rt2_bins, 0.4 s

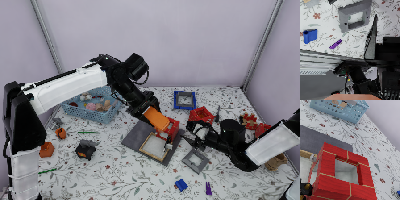R 296 -125 116, 63 74 -23, 73 -46 51, 61. L 248 9 234, -16 -63 -76, 66 -65 39, 48. Camera -184 17 678, 77 1 -64, 1 -100 -1

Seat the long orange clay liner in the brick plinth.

0 128 128 127 128 129 128 87 146 119 123 142 82 98 160
